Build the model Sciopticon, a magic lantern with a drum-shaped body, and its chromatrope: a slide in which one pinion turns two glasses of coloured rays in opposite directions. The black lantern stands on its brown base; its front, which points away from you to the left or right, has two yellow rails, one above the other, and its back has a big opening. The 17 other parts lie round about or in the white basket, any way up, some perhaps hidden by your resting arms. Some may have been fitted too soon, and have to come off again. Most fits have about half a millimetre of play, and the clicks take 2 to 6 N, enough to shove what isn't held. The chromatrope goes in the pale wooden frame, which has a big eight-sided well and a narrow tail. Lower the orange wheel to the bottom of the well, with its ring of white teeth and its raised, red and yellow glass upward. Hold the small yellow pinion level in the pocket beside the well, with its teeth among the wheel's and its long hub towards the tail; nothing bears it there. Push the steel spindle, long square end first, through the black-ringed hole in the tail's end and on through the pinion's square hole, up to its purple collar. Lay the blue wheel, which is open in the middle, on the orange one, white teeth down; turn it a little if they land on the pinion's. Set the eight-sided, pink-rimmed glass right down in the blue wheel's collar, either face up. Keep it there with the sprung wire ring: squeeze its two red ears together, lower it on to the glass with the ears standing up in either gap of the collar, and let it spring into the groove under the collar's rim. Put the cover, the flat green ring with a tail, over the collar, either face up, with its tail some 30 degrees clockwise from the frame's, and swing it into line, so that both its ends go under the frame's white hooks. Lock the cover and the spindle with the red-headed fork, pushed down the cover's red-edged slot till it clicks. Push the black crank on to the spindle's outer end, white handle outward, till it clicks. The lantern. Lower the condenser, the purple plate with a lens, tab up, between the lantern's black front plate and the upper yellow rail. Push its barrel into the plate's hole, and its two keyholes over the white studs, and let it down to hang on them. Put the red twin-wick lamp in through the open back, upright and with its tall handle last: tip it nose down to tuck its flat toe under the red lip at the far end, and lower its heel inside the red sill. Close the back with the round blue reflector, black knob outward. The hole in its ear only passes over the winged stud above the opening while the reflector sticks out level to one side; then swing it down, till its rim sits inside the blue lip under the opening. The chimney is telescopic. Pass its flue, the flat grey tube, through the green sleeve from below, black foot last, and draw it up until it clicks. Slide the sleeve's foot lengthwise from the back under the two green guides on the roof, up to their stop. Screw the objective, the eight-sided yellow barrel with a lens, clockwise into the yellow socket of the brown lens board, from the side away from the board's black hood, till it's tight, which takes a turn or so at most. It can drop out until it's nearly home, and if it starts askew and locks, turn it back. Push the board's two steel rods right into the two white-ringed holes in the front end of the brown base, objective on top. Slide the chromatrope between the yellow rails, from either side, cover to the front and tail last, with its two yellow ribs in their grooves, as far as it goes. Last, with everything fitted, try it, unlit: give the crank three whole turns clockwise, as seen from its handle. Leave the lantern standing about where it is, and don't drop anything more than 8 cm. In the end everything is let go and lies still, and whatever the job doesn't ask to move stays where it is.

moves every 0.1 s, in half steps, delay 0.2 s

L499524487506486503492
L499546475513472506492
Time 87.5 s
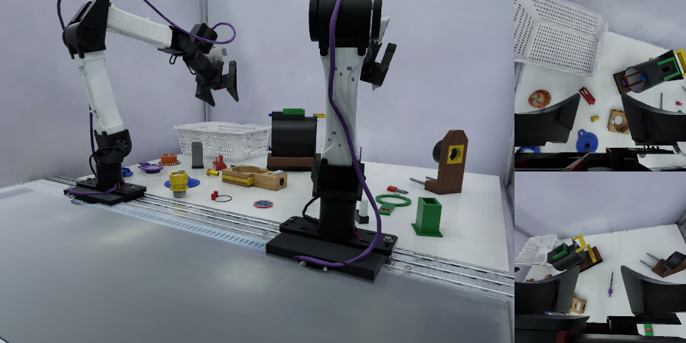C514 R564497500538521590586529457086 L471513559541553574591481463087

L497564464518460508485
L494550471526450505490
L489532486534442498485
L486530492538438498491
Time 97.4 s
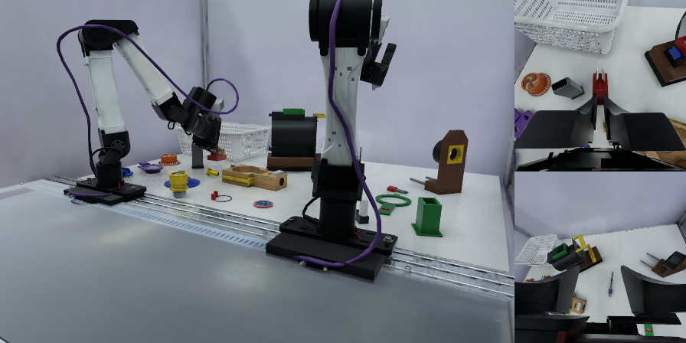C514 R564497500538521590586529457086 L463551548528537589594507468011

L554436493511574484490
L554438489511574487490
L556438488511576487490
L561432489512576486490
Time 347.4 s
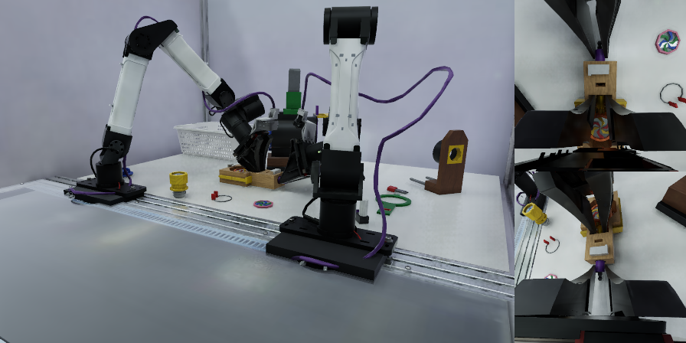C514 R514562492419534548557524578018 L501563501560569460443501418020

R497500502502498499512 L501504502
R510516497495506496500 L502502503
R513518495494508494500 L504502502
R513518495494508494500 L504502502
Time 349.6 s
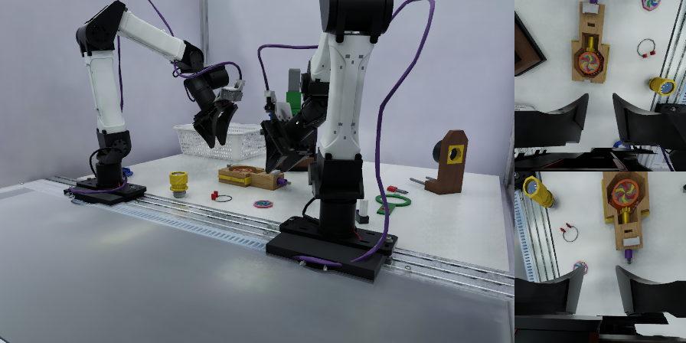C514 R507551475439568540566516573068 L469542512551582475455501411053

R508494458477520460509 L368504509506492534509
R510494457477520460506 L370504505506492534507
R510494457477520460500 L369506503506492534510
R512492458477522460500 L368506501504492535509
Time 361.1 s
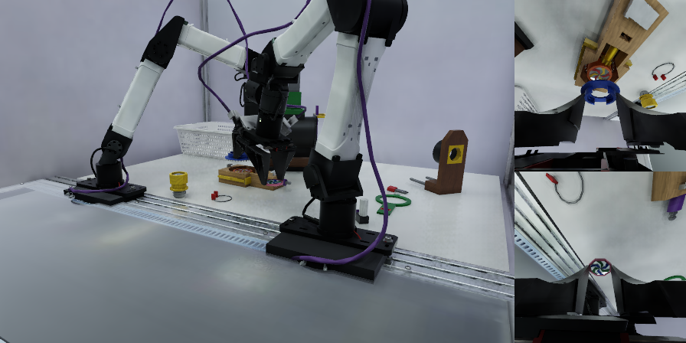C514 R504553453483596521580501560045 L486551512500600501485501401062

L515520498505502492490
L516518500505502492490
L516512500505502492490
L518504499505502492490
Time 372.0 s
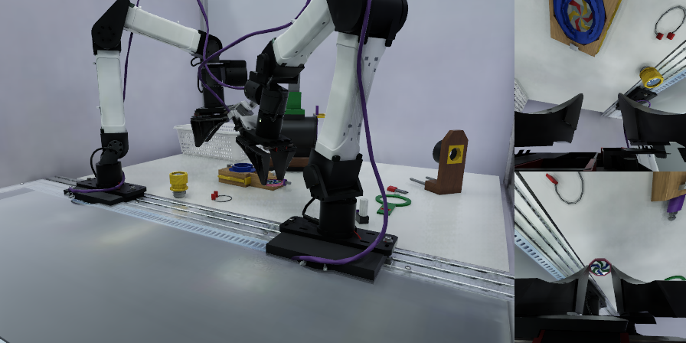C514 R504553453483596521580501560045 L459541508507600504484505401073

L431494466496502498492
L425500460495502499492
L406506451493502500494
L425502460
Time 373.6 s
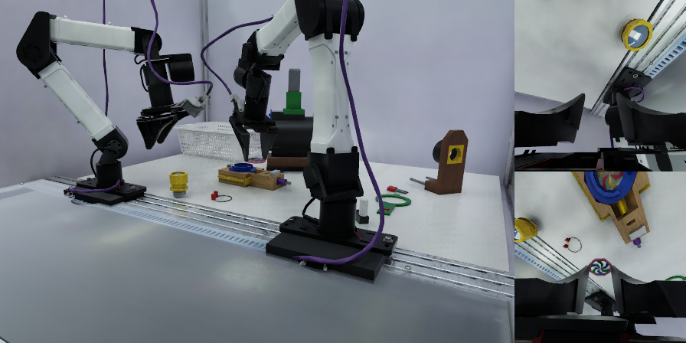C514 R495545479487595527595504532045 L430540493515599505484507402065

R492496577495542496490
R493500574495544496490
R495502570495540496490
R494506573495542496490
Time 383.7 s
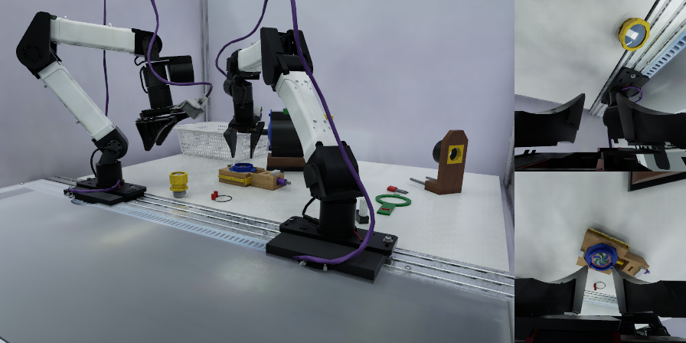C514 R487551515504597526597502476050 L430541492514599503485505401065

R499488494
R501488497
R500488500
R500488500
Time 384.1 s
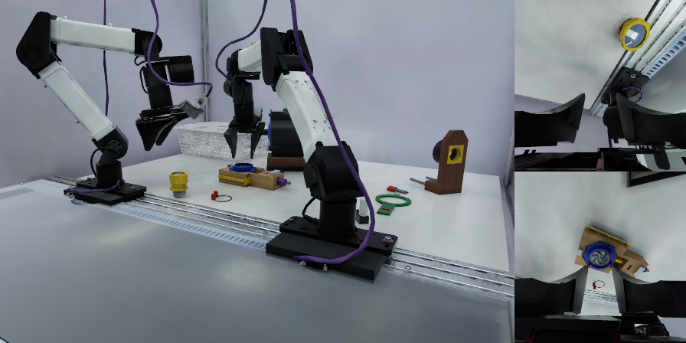C514 R487551514505597524597501476050 L430541492514599503485505401065

R498488501
R499488503
R499488503
R499488503
R499490503
R499490503
R499490503
R498492501
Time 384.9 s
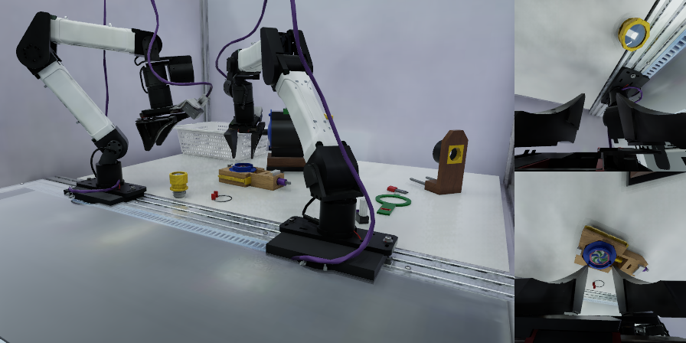C514 R487551513505597524597501476050 L430541492514599503485505401065

R498496501
hold
hold
hold
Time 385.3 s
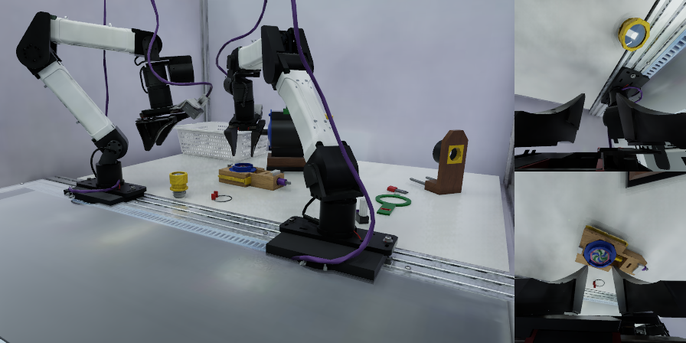C514 R487549514504597525597502476050 L430541492514599503485505401065

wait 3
R525498483500504500500 L527500495501500497500
R550492466 L554502489
R566488454500506500500 L573502487500500493500
R576480460504508500500 L590502484501496490500
R577486466505508501500 L599496483501492483500
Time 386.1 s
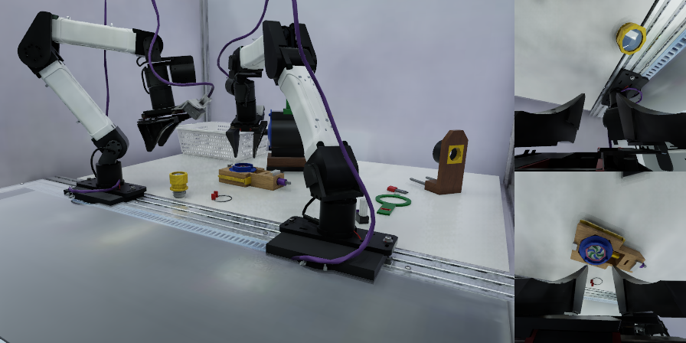C514 R490549509505597523597501475050 L433541491514599502482505402065

R573500462503506501500 L604490480502492480500
R572508457502504499506 L603492474499492479500
R572510457500502500506 L600496469499492482500
R570508456500502500500 L596498466499492482500
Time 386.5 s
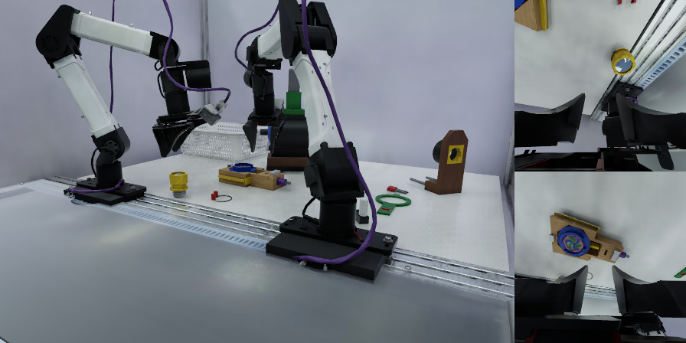C514 R502545502507597525595502468051 L443544487514599502481504402065

R571506458501502502500 L595500460497492483500
R571508455501502502500 L597500456496492481500
R567512453 L594500454496492481500
R568514450498500501500 L588504452496492481500
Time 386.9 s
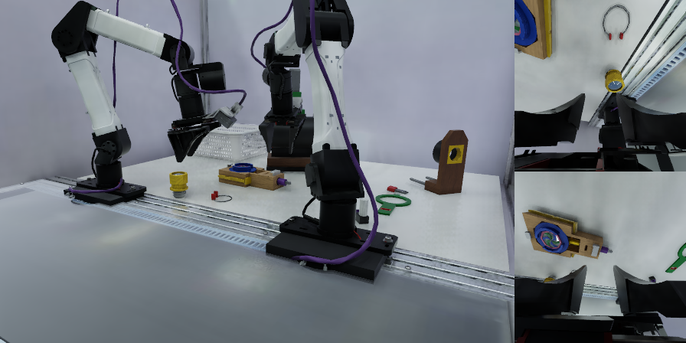C514 R514543494509596525593501464056 L454546482517598500482504402065

R566516451499500503500 L584508453495492484500
R564518451 L578510456495492484500
R564518451498500504506 L568520469496492486500
R564518451498498504506 L554526482498494485500
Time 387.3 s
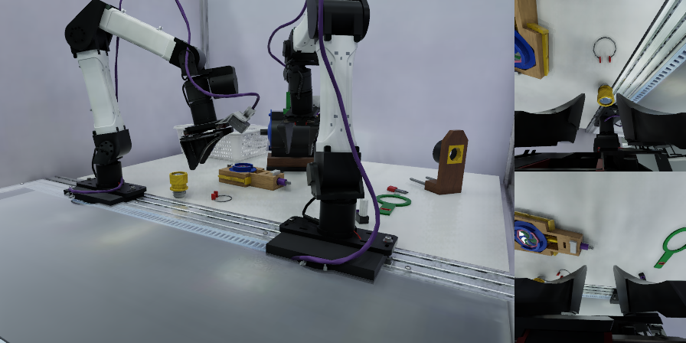C514 R527543486511596526591501459056 L463550474520598499482502402065

R562520452496498505500 L546532491499494487500
R564524451496498505500 L532526495499496491500
R564524451496498505500 L517520497
R561526450496496505500 L510510497
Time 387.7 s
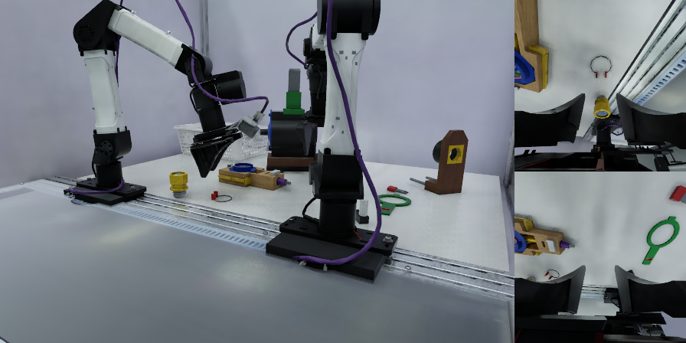C514 R537542480513596526590500455061 L469553472525597498484502401065

R561526450497496506500 L508506498
R561526450499496505500 L506506499
R559528451499496505500 L503506498
R559530451499494505500 L502506499
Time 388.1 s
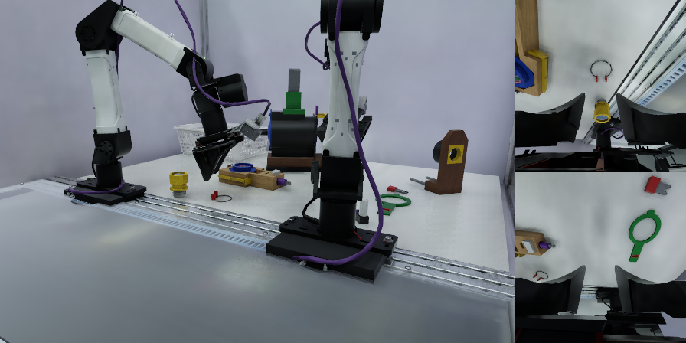C514 R549543472514596525587500451061 L471555471526596498484502401065

R560532453499494505500 L502506499
R560532455499494505500
R556536457499494505500
R549536464500492507500
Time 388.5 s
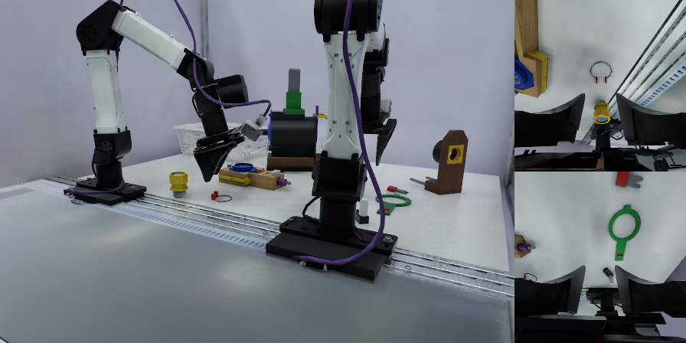C514 R562544462516596524584500446061 L471556471527596498485502401065

R541538471500490507500
R532536479500490507500
R515542491500488507500
R503550501500488507500
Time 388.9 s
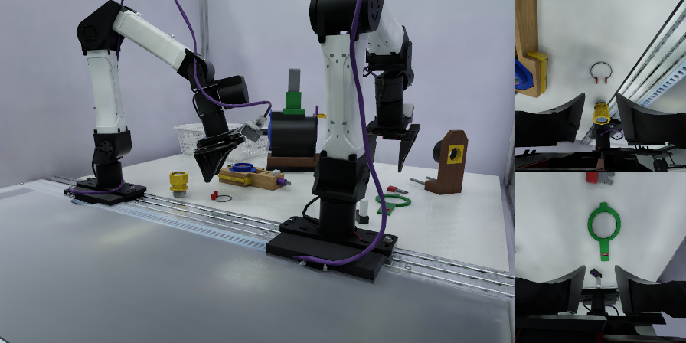C514 R572546455517596523583499444061 L471556471526596498485502401065

R496554505499490510500
R494554506499492510500
R494552506499494510500
R493552504499494510500
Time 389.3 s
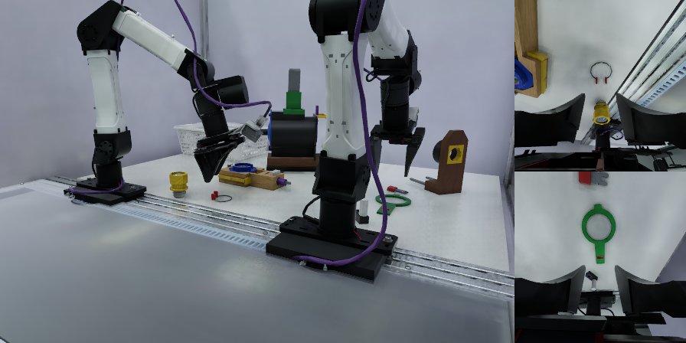C514 R574549454518595524584498445061 L471556471526596498485502401065

R493552504497494511500
R493550504497494511500
R492544502497494511500
R491538501497494511500
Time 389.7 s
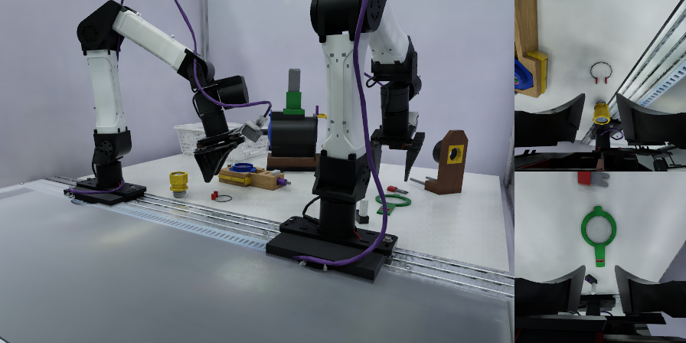C514 R575551455518595525584498445061 L471556471526596498485502401065

R490534499497494511500
R490534499497494511500
R489534497497494511500
R489530497496496509500
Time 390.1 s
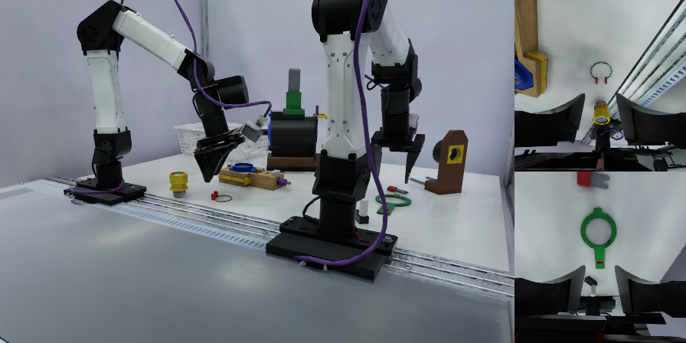C514 R575553455518595525584498446061 L471556471526596498485502401065

R492518498499498505500
R497506502
hold
hold
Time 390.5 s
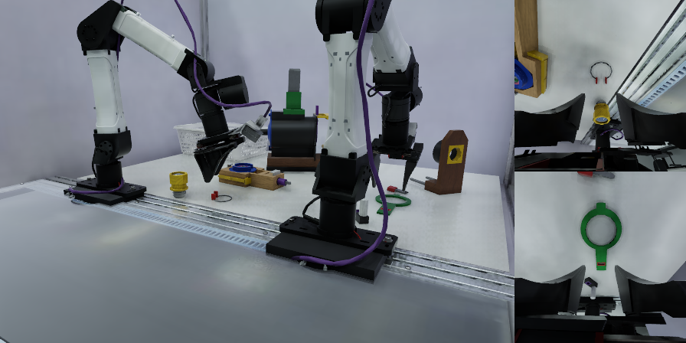C514 R574557455513596524585501447061 L471556471526596498485502401065

hold
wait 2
R502512499 L502512499
R506526499498502501500 L503528498
R506524499 L503528498
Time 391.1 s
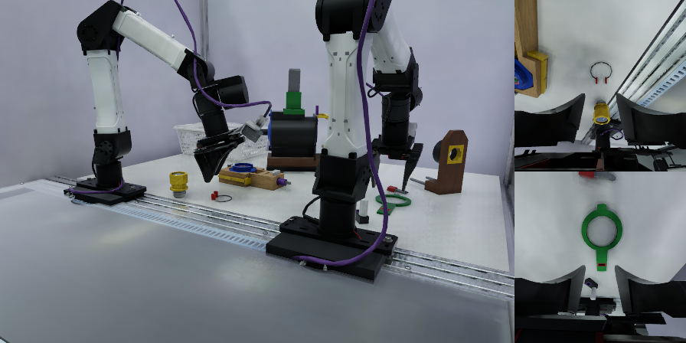C514 R574557455513596524585502447061 L471556471526596498485502401065

R507530500 L503536498
R506528503 L503536498
R508528505 L505536497
R508520505 L502530499
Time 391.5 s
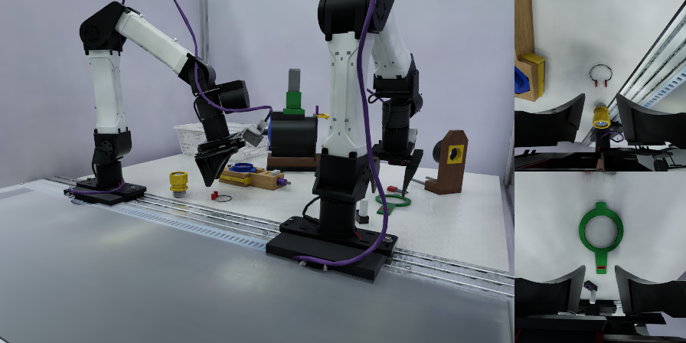C514 R574561455513596523585502447061 L472559471526596498485502401065

R508516505 L502526499
R508516505 L504522500
R506520503 L503526501
R504522502 L500528500
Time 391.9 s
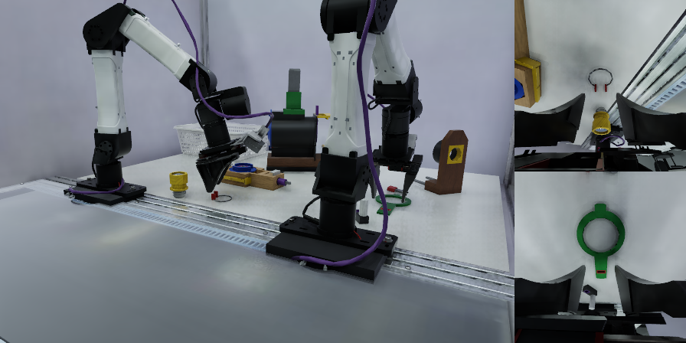C514 R574564455513596523585502447061 L472562471526596498485502401065

R505520501 L498530501
R505514501 L500522500
R504508502 L500516500
R504504502 L498512501
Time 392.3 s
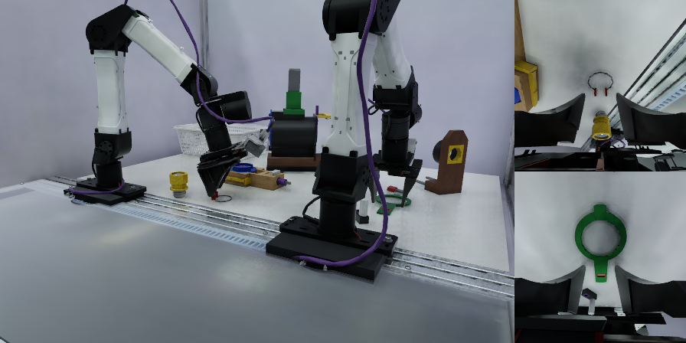C514 R574567455513596523585502447061 L473565471527596498485502401065

R503504501 L497510502
R503504501 L496510500
R502504499 L494508501
L498506501
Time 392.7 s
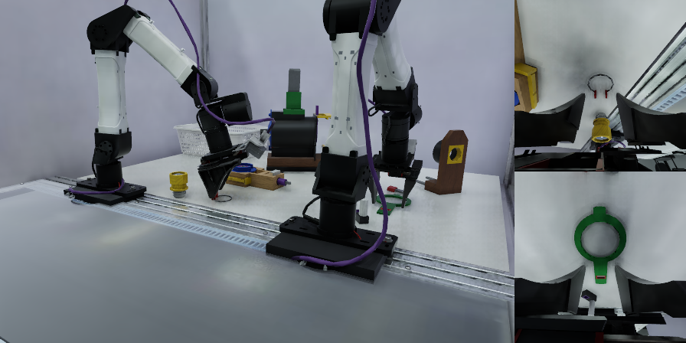C514 R575567456513596524585502447061 L473566470527596498485502401065

hold
hold
R502500499500500500460 L500500500500498500460
R500500500500500500460 L498500501500500500460
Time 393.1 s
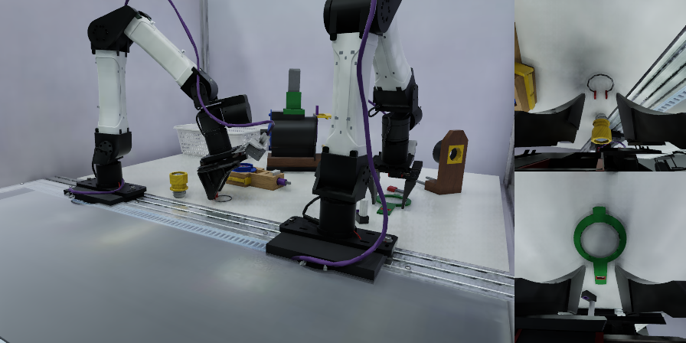C514 R575568455513596524585502447061 L473567471526596498485502401065

R500500500500500500460 L498500501500500500460
R500500500500500500472 L498500501500500500473
R500500500500500500473 L498498501500500500477
R500500500500500500473 L498498501500500500490
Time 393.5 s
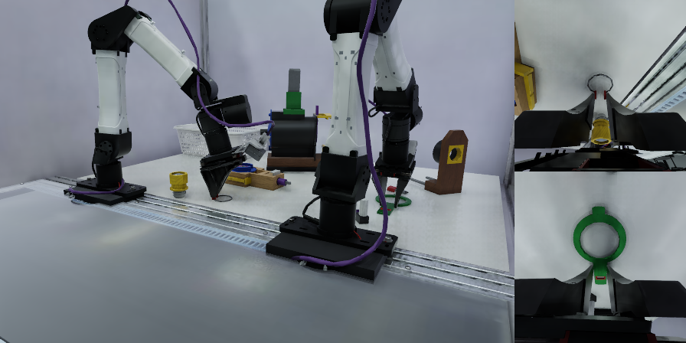C514 R575568455513596524585502447028 L473567471527596498485502401017

L498498501500500500490
L498498501500500500490
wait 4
R498470504 L499468503
R492440507500498500490 L500436507
R471432526500488500490 L504414523
R454430548502480499490 L521398536
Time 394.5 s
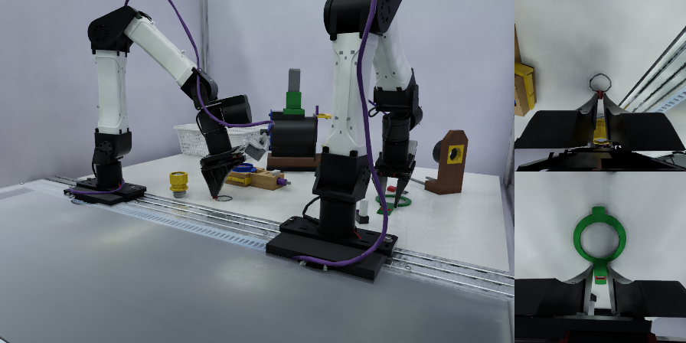C514 R575568455513596523584502447028 L472566471526597498485502401011

R438438560503474498490 L530398550501502495490
R429450561502472499490 L522412561
R430454558502476499490 L517420564501508502490
R432454561502476499490 L516422567498510501490
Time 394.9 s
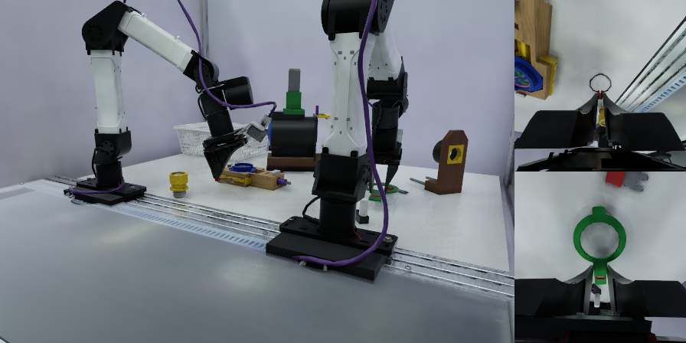C514 R568561462509597524590502457028 L474555476527596500487504401011

R455462545502486499490 L514438547498510501490
R457466544499486498490 L515450549497512499490
R451472543497484499490 L515460554497512502490
R438468553496478498490 L523458570497510502490
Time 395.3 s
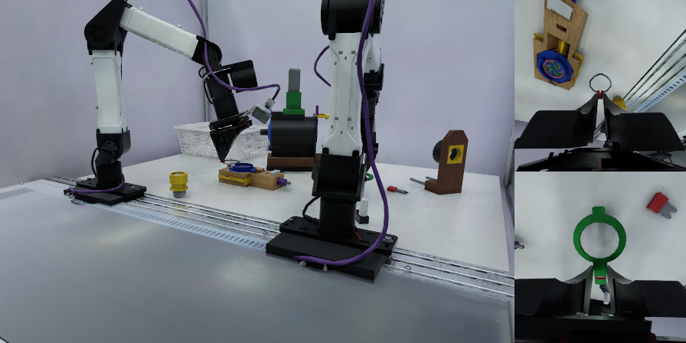C514 R559557470506596528596503471028 L477547486527596502488505401011

R449470544499482498490 L524464556496508500490
R451470543499484498490 L524476553496510500490
R451470543499484498490 L522486557496512500490
R441466554497480499490 L528490572495512499490
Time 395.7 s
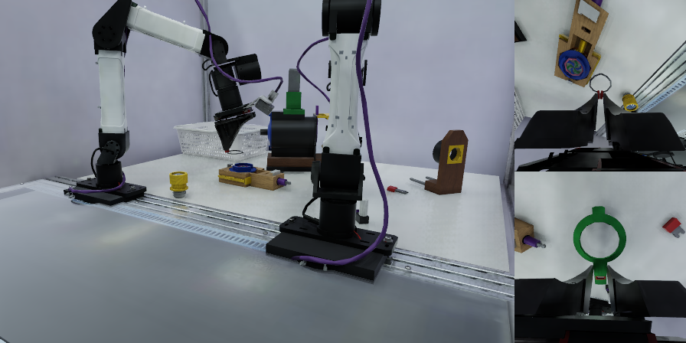C514 R550554478502596528599503483028 L479542496526596502487505401011

R449470544499482498490 L527490558496510498490
R469476523499492498490 L527502549497510495490
R491484501 L526510536497512495490
R500486496 L529516537496510493490
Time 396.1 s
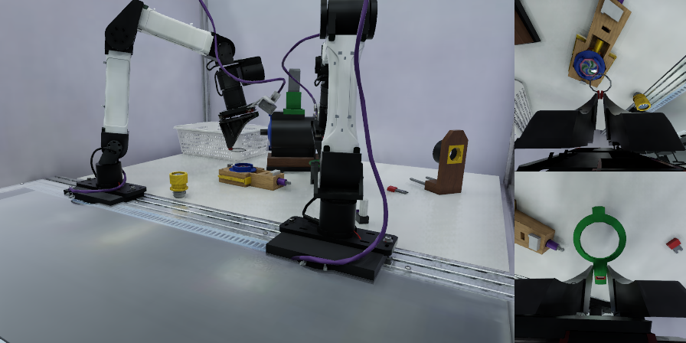C514 R543552485499596528600503493028 L481542506525597501486505401011

R502486499 L530516543497506490490
R501486502 L532514530499506487490
R502486503 L531512517501506486490
R500488504 L526516505499506487490
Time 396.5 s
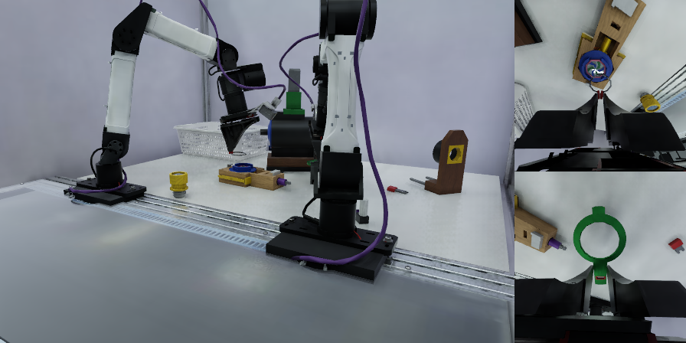C514 R541551485499596526600503494028 L481546511524597500483504401011

R501492502 L517520501498506489490
L516520500497506490490
L517516501498504489490
L518514503498504489490
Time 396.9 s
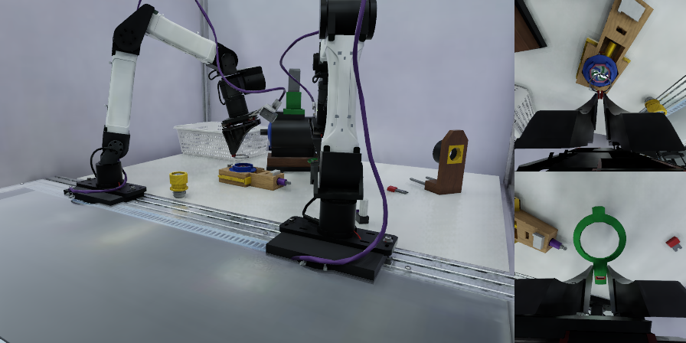C514 R542550485500596526600502493028 L482549512526596501482506402011

L517508501498504489490
R499498503 L517500501498504489490
L515496502498504492490
L514494501498504492490
